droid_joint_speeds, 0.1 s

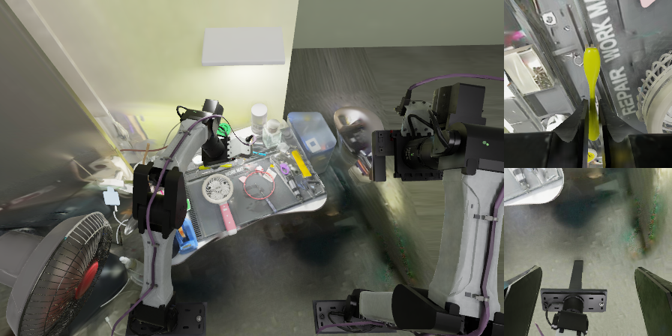R joints -11 85 110 -88 -6 -10, 273 -296 305, 47 1 -88, 1 -100 -1, 87. L joints -14 134 114 -65 14 73, 453 135 38, 4 -26 -97, -100 -5 -3, 9. Camera -11 14 860, 48 0 -88, -2 -100 -1

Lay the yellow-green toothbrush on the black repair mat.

[0.00, 0.00, 0.00, 0.00, 0.00, 0.00, 0.00, 0.01, 0.03, -0.01, 0.03, -0.03, -0.02, 1.00]
